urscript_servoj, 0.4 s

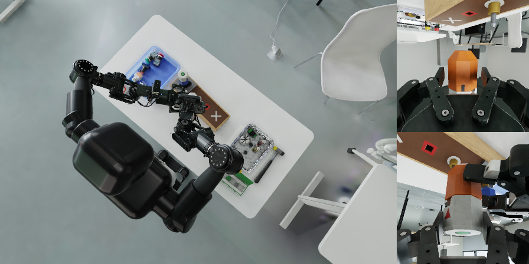R joints 111 -6 -21 100 -32 -5 -43, 396 46 241, 58 37 -73, -52 85 2, 49. L joints -51 41 3 -97 111 23 2, 391 57 190, 56 -79 -24, 81 58 -1, 66. Camera 143 -203 1316, 14 11 -98, 65 -76 0
servoj([1.9456, -0.1104, -0.3578, 1.7370, -0.5666, -0.0858, -0.7424]) # right
rq_move(112) # right
servoj([-0.8919, 0.7155, 0.0473, -1.6946, 1.9439, 0.4022, 0.0417]) # left
rq_move(64) # left

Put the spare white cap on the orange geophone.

servoj([2.0037, -0.0876, -0.4212, 1.7381, -0.5130, -0.1243, -0.6833]) # right
rq_move(238) # right
servoj([-0.8659, 0.8991, 0.0622, -1.8791, 1.9282, 0.3844, 0.1033]) # left
rq_move(62) # left
